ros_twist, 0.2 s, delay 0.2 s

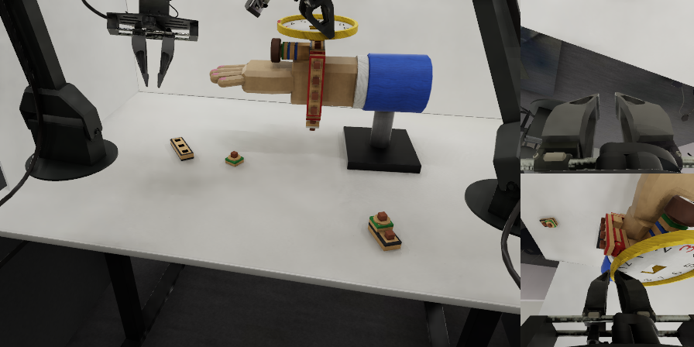R 387 -30 302, 19 -47 -86, 94 34 2, 6. L 191 249 252, -50 -8 -86, 34 -93 -11, 13. Camera -451 -73 476, 84 17 -52, 20 -98 0

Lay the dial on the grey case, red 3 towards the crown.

right_twist: {linear: {x: 0.004, y: 0.000, z: 0.001}, angular: {x: 0.00, y: 0.00, z: 0.00}}
right_gripper: {position: 0.000}
left_twist: {linear: {x: 0.000, y: 0.000, z: 0.000}, angular: {x: 0.00, y: 0.00, z: 0.00}}
left_gripper: {position: 0.013}
